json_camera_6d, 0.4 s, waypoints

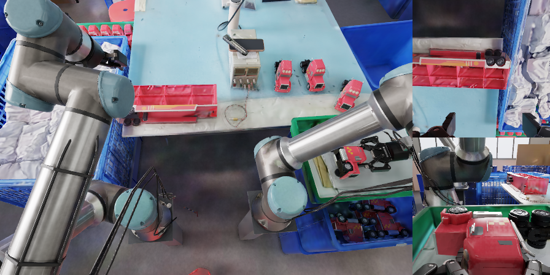R 592 78 940, -94 19 29, -3 -88 47, 68. L -294 -206 698, -2 0 100, -100 5 -2, 87. Camera 930, -1 -47 -88
{"right": {"position": [0.592, 0.078, 0.940], "rotation": [-0.349, -0.432, -0.832, -0.031, -0.881, 0.471], "gripper": 0.068}, "left": {"position": [-0.294, -0.206, 0.698], "rotation": [0.055, 0.998, 0.006, -0.998, 0.055, -0.018], "gripper": 0.087}}

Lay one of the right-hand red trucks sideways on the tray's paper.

{"right": {"position": [0.589, 0.084, 0.950], "rotation": [-0.346, -0.433, -0.832, -0.030, -0.882, 0.471], "gripper": 0.028}, "left": {"position": [-0.294, -0.206, 0.698], "rotation": [0.055, 0.998, 0.006, -0.998, 0.055, -0.018], "gripper": 0.087}}
